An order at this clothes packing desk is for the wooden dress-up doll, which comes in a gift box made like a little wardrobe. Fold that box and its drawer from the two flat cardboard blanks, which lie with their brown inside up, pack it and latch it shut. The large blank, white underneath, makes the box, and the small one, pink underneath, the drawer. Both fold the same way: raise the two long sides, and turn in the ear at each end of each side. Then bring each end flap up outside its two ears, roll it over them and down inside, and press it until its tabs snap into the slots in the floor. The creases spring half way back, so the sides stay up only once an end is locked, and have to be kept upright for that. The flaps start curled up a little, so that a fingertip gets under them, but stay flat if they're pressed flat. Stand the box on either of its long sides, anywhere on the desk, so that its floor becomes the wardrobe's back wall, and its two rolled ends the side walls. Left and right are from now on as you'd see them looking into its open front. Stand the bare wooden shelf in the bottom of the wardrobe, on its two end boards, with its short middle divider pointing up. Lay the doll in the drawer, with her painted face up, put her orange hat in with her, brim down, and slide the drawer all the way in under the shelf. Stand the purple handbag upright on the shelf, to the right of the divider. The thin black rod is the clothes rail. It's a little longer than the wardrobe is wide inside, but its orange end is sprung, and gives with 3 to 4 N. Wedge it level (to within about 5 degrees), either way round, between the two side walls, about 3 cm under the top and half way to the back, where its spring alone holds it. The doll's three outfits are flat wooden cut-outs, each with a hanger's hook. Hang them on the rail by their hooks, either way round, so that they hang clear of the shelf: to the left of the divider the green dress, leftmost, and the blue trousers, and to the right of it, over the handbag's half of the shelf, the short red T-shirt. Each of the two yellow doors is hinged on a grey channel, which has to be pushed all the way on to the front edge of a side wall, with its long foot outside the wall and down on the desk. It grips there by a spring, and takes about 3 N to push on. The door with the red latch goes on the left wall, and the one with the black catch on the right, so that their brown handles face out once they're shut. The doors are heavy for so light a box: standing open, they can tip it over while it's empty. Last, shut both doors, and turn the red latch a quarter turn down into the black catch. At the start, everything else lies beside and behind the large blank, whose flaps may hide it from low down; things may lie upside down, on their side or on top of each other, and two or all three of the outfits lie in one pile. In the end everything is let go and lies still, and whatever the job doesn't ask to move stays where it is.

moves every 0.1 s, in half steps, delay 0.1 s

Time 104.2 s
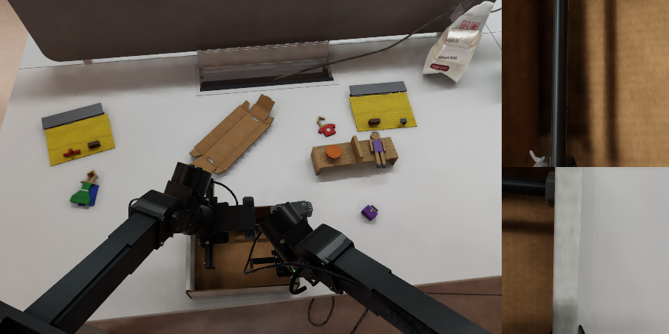C561 R520678298499596528600498509008 L489683317544586527505527404011

R516506496498504492493 L515496494499504494500
R516506496498504492493 L515496494499504494500
R516506496497504495493 L513496495
R516504496497504495493 L508498498
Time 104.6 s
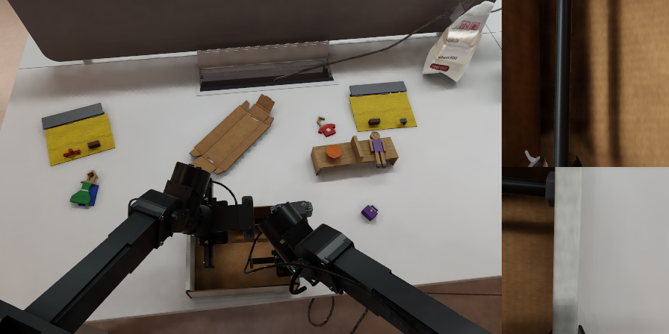C561 R520678298499596528600498509008 L490683317545586527505527404013

R516506496497504495493 L504498499
R516506496498504492493
R516506496498504492493
R516506496499504494493
R516506496497504495493
R516506496497504495493
R516504496498504492493
R516504496498504492493
R516506496497504495493
R516506496497504495493
R516506496499504494493
R516504496498504492493
R516504496498504492493
R516506496497504495517 L486476493
R516506496497504495517 L469450485
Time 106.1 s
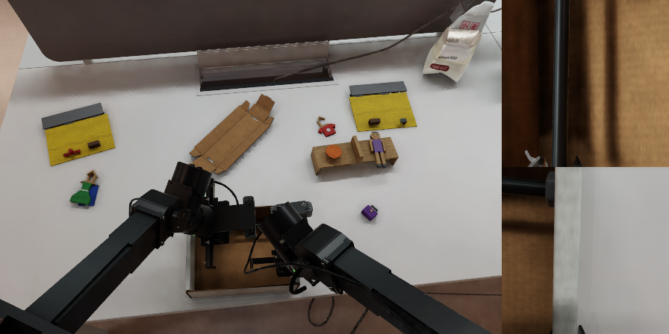C561 R520679298500596527600498509010 L490683317546585526505527404013

R512502499499504494512 L474456488
R492482518511504503500 L472454486
R488482517510502506500 L464452480
R491486513507500504500 L473458484
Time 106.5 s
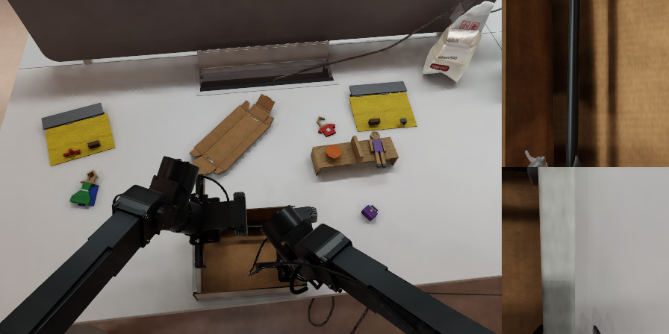C561 R523681296505597523600494507023 L486674315546585526506526404013

R494464500 L478472510500488498520
R496442491 L475484531495476495520
R500428482 L468482545494466491511
R502432477 L465486550492462492500
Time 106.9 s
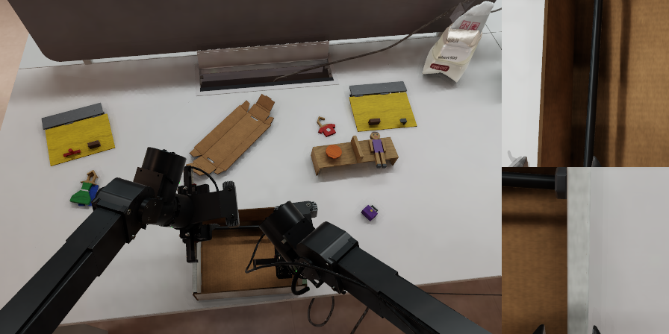C561 R522673296503597526600496507023 L482668318546584530514526404031

R492446500490504509500 L468494545492464492507
R480460528482508519500 L470498538494468493507
R475474541477510524500 L478502528497478495518
R474484537475508525500 L482500525499482496515
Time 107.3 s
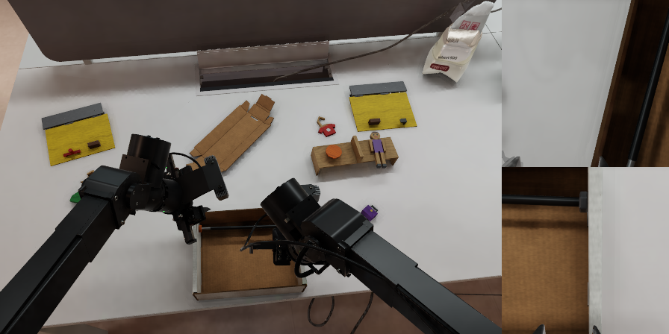C561 R519662300496597522600504503023 L477666326544583535535520409041

R470488536476506529500 L478502536497476495508
R468490537477506531500 L471504548496468491500
R480498519477540522500 L471506542496470493512
R490502500473574517500 L473506533499476494512
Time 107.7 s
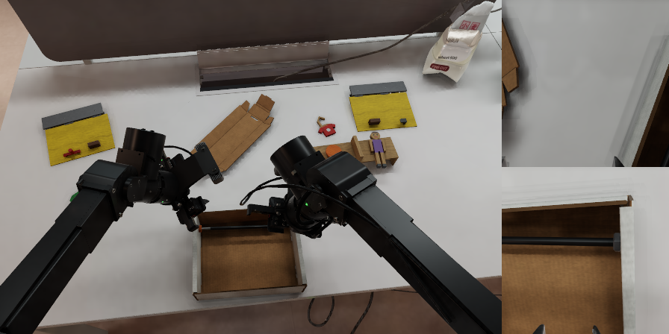C561 R514659308480597511598520493023 L474667332543582539549516414054

R494504491470594514500 L475506533499478494515
R495502495472598513500 L480510534499478494510
R497502497472600513500 L472518544498472490505
R497504497472600513500 L466524554497466488500
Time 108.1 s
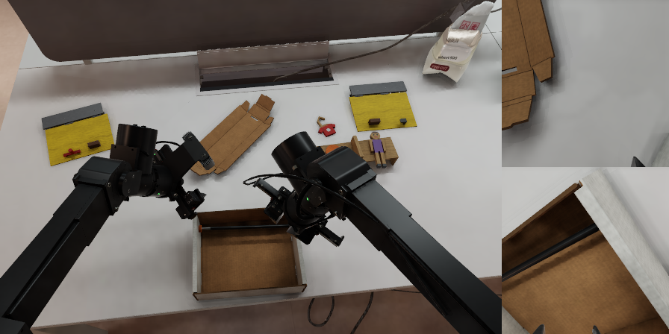C561 R514659308478597508581523446023 L470668337541581543559512420071

R497504497472602513500 L465530558497462486500
R497504497472602513500 L463532559497460486500
R484506518472568521500 L474518537500474492500
R470508538476536529500 L484504518501488498500
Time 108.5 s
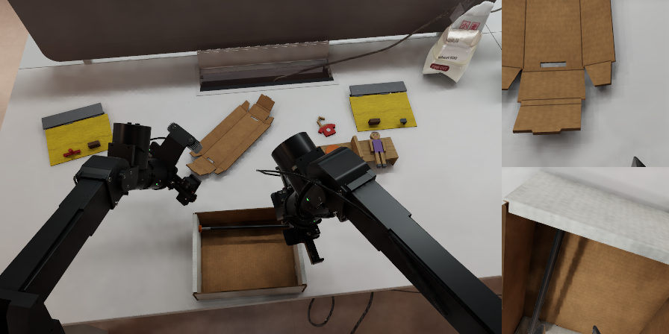C561 R513659309476597508527514405023 L464675347537579549577503436072

R465518550477516532500 L496494507
R466524547477510532500 L495496505
R462532538481506532500 L495498503
R464534528484504527500 L495498503
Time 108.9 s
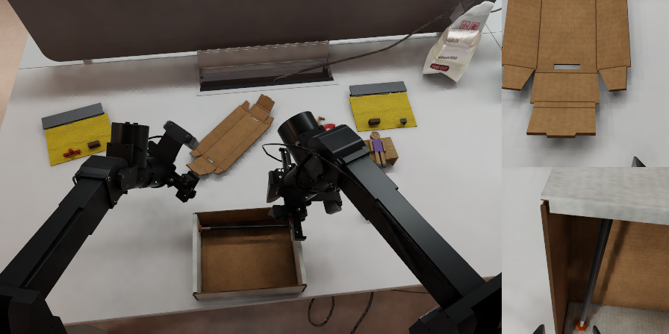C561 R508662318461592502512507401023 L463675348537578550579502438072

R471526517490502519500 L495500503
R477522508494502510500 L497500503
R478522501498500507500 L497500503
R479524499
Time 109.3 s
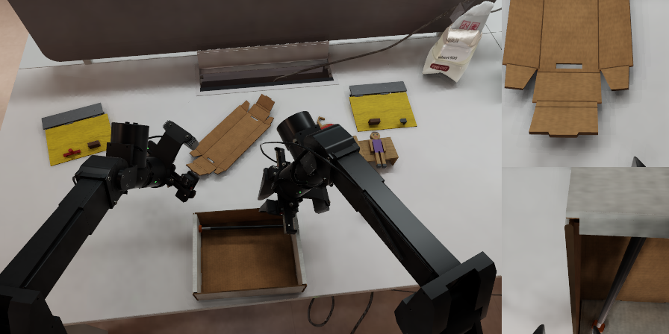C561 R504668323451587497509502400023 L463675348536578550579503439072

R483518496
R487516497
R489516497
R486518495
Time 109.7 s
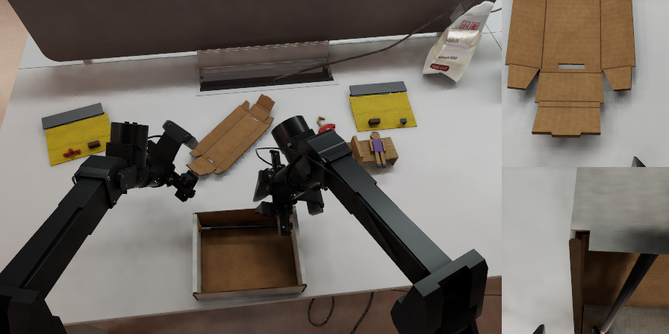C561 R502671323450587498509502400023 L463675348536578551579503439072

R486518495
R486518495
R488518495
R491512496
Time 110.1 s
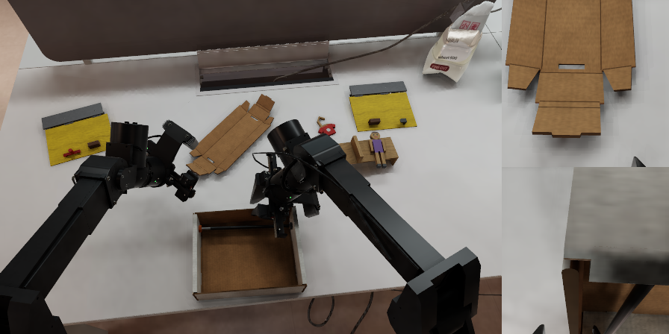C561 R500674323450587497509502400023 L463675348536578551579503439072

R495508495
R497504497496500501476
R497502497496500501476
R497502495496500501489
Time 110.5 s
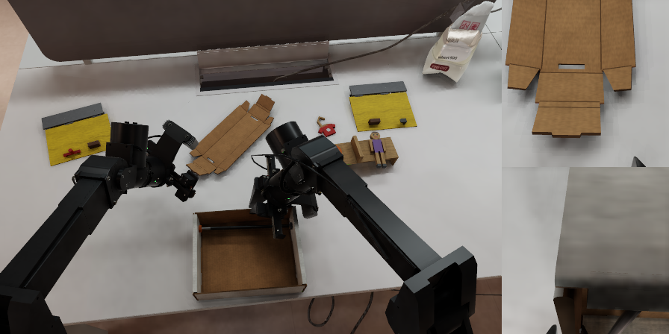C561 R499675323450587497509502400007 L463675348536578551579503439072

R497504497
R497504497
R497504497
R498502499
R498502499
hold
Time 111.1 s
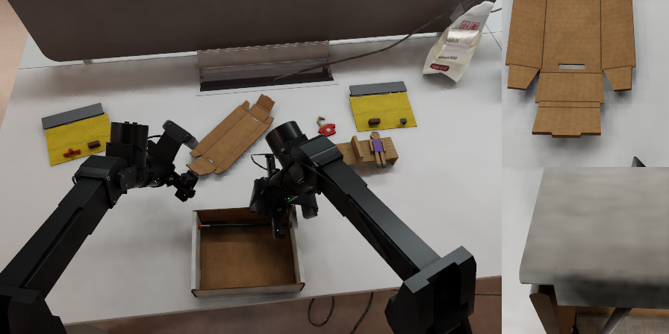C561 R499675322450587497508501400002 L463675348536578551579503439072

hold
hold
hold
hold
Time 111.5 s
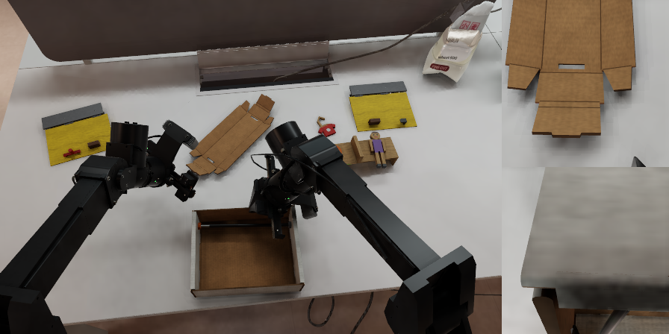C561 R499675322450586496509500400002 L463675348536578551579503439072

R506478482515500502498 L511524512500500500494
R514454466530500503498 L522548523498502500494
R511460479525500500498 L518542516
R514454480527502500498 L518534514
R522448474533502500498 L518528522
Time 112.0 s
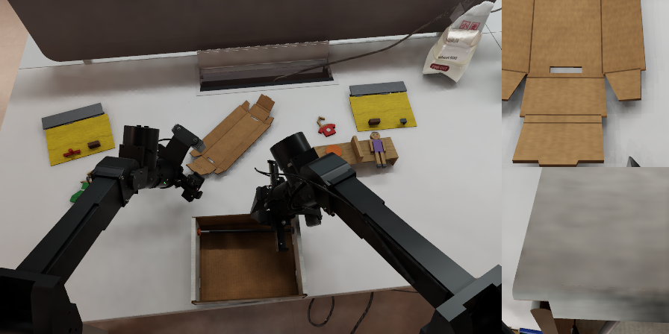C561 R500670316448585505508511401002 L465683351536579549578503438067

R516446488531502501499 L514524515
R509442487533500502498 L515526509
R519440479537502501498 L516522517
R513446486529502501498 L513516511
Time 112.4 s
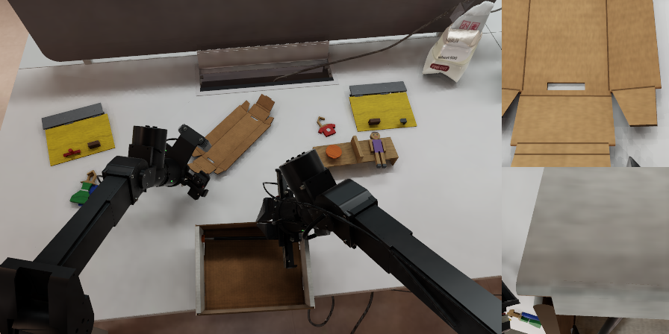C561 R504663310448584519509527404002 L468687355536579550578503438067

R515444501534502506498 L508510500
R527450500539502507498
R536442503546500509498
R532438515548498513498
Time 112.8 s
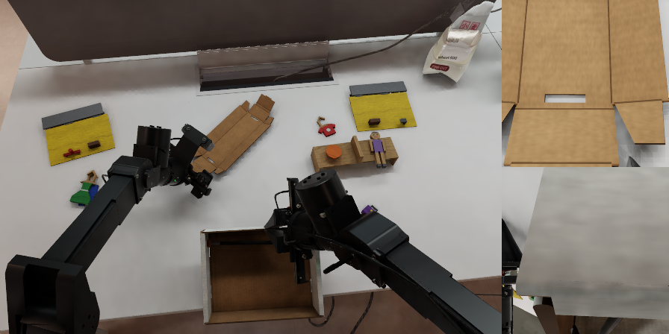C561 R507656306446577533508544411002 L469689356536579550578503438066

R535442518548498511498 L501502498500502502460
R537444518548498511498 L501502498500502502460
R537440516550500510498 L500502498500500500460
R534440514552500510498 L500502500500500500460
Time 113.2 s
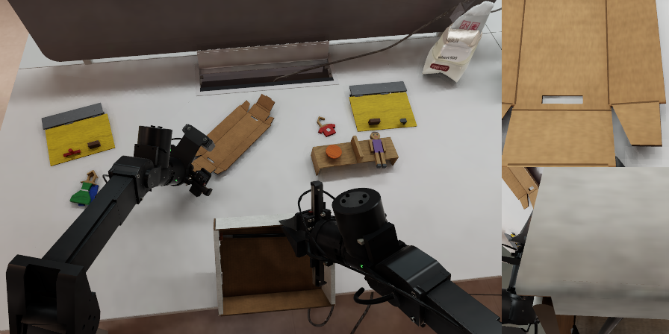C561 R514650306440563549507565425002 L469689356536578550578503438052

R534438514551500508498 L500502498498500500460
R537436516551502506498
R536436514551502506498
R536438512551502506498
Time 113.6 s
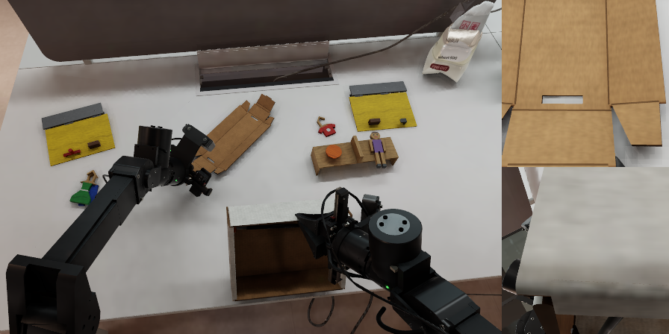C561 R520644306438548562505581441002 L469689356536578550578503438052

R535436510552502503498
R537434507552504503498
R525446508538504503498
R522450507533504502498
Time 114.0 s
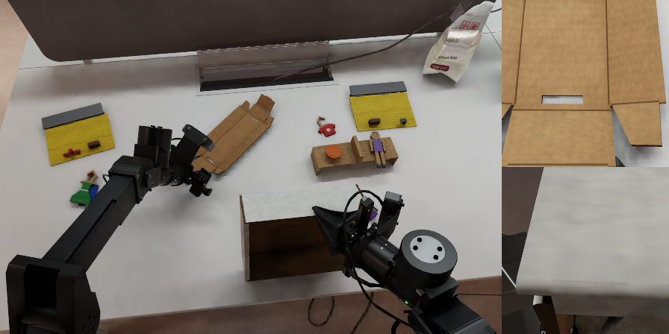C561 R526637307437528573503594466002 L469689356536579550578503438052

R524454504533504502498
R526454504535506502498
R518458506527504501498
R516460504525504500498
